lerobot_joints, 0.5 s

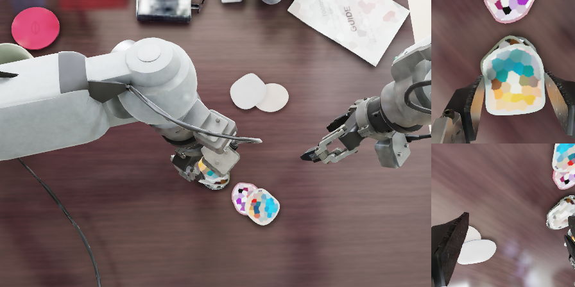R joints -88 -49 27 116 -78 29 30, 343 -249 124, -2 35 -94, -69 67 27, 77. L joints -6 -66 52 -106 0 40 77, 322 -78 56, -12 -25 -96, -80 60 -6, 47. Camera 156 -20 872, 24 -8 -97, -2 -100 8
{"right_j1.pos": -88.3, "right_j2.pos": -48.8, "right_j3.pos": 27.4, "right_j4.pos": 115.9, "right_j5.pos": -77.5, "right_j6.pos": 29.1, "right_j7.pos": 29.7, "right_grip.pos": 77, "left_j1.pos": -6.2, "left_j2.pos": -66.0, "left_j3.pos": 51.9, "left_j4.pos": -105.6, "left_j5.pos": 0.4, "left_j6.pos": 39.7, "left_j7.pos": 77.0, "left_grip.pos": 47}

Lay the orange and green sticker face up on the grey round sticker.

{"right_j1.pos": -89.5, "right_j2.pos": -54.3, "right_j3.pos": 26.9, "right_j4.pos": 118.8, "right_j5.pos": -75.5, "right_j6.pos": 26.9, "right_j7.pos": 24.0, "right_grip.pos": 79, "left_j1.pos": -2.1, "left_j2.pos": -73.0, "left_j3.pos": 50.6, "left_j4.pos": -101.5, "left_j5.pos": 15.2, "left_j6.pos": 41.5, "left_j7.pos": 87.5, "left_grip.pos": 37}
